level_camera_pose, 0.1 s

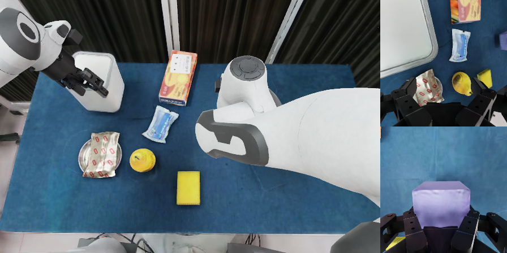R 112 774 298, 0 100 0, 100 0 -1, 57. L -268 652 355, 39 91 -12, 87 -41 -28, 85. Camera 865, 0 93 36, 100 0 0
R528693325500600500600500499057 L433663339539591488587459472085

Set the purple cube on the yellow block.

R523693318500600500600500499017
